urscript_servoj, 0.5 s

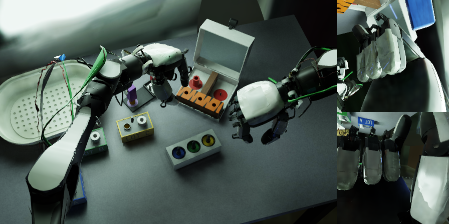R joints -28 -42 61 -89 54 14, 310 -177 126, -66 27 -70, -38 -92 0, 18, tips 42 95 67, 45 51 71, 24 75 5, 38 73 -10, 51 70 -25. L joints 16 -97 110 105 -31 -57, 506 -58 115, -61 -55 -57, 69 -72 -5, 45, tips 34 -104 76, 36 -33 79, 22 -73 12, 37 -72 -1, 51 -71 -14. Camera -18 164 1008, 46 -17 -87, -35 -94 0
servoj([-0.4863, -0.7276, 1.0705, -1.5464, 0.9458, 0.2501]) # right
rq_move(208) # right
set_thumb([0.042, 0.095, 0.067]) # right
set_index([0.045, 0.051, 0.071]) # right
set_middle([0.024, 0.075, 0.005]) # right
set_ring([0.038, 0.073, -0.010]) # right
set_little([0.051, 0.070, -0.025]) # right
servoj([0.2847, -1.6867, 1.9141, 1.8372, -0.5478, -1.0026]) # left
rq_move(135) # left
set_thumb([0.034, -0.104, 0.076]) # left
set_index([0.036, -0.033, 0.079]) # left
set_middle([0.022, -0.073, 0.012]) # left
set_ring([0.037, -0.072, -0.001]) # left
set_little([0.051, -0.071, -0.014]) # left

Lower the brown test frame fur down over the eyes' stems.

rq_move(192) # right
set_index([0.045, 0.052, 0.071]) # right
servoj([0.2859, -1.8282, 1.9073, 2.1309, -0.3274, -0.9625]) # left
rq_move(110) # left
set_thumb([0.034, -0.105, 0.077]) # left
set_index([0.036, -0.033, 0.080]) # left
